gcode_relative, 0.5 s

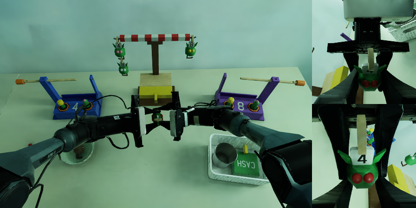R 383 -8 154, 26 89 -38, 78 4 63, 38. L 356 -4 184, 37 -85 -39, -78 -5 -62, 36. Camera 16 -12 766, 56 1 -83, 0 -100 -2

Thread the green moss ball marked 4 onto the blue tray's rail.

T1 G91 G1 X-7.4 Y-21.0 Z7.6 A0.0 B-0.1 C0.1 S39.1
T2 G91 G1 X0.1 Y0.1 Z-0.5 A0.0 B0.0 C0.0 S29.1
